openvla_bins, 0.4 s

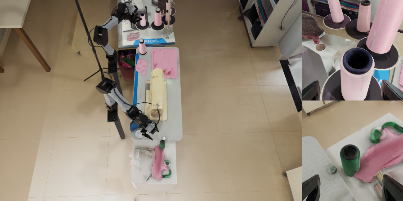R 24 244 1587, 67 69 29, -60 72 -35, 70. L -108 -722 1919, 82 -18 55, 46 77 -44, 68. Camera 1647, -1 -45 -89

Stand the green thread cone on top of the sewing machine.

128 127 128 127 129 128 184 120 126 119 129 127 127 177
